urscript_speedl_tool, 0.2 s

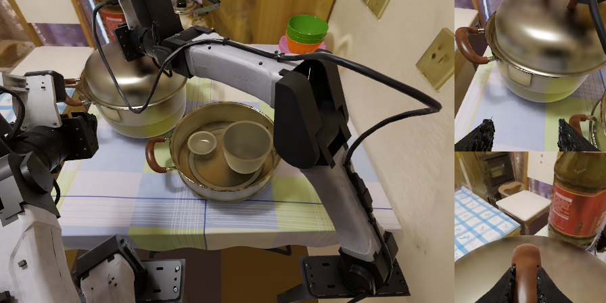R -239 287 548, -69 25 68, 71 6 70, 14. L -265 311 289, -10 46 88, 99 -1 12, 49. Camera 558, 0 81 59, 100 -1 0

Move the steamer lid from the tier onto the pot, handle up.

speedl(in_tool([0.011, -0.002, -0.005, 0.00, 0.05, -0.01]), a=5) # right
rq_move(255) # right
speedl(in_tool([0.000, 0.000, 0.000, 0.00, 0.00, 0.00]), a=5) # left
rq_move(120) # left
